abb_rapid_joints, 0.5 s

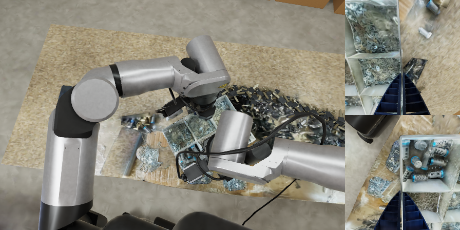R joints -121 -45 92 -113 74 -73 43, 300 -37 94, 6 -5 -100, 67 74 0, 3. L joints -113 43 -97 -73 -64 -77 81, 440 71 97, 0 0 -100, 66 75 0, 3. Camera 129 62 845, 34 10 -94, 33 -94 2
T_ROB_R: MoveAbsJ [-120.5,-45.3,92.1,-113.4,74.5,-73.2,43.5], vmax, fine, tool0;
T_ROB_R: g_MoveTo 2.8;
T_ROB_L: MoveAbsJ [-112.5,42.8,-96.9,-73.0,-64.0,-76.6,81.4], vmax, fine, tool0;
T_ROB_L: g_MoveTo 3.0;

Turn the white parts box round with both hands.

T_ROB_R: MoveAbsJ [-122.5,-40.2,92.4,-109.3,71.3,-74.1,56.0], vmax, fine, tool0;
T_ROB_R: g_MoveTo 0.0;
T_ROB_L: MoveAbsJ [-112.4,38.0,-97.4,-65.7,-62.7,-77.7,96.2], vmax, fine, tool0;
T_ROB_L: g_MoveTo 0.0;
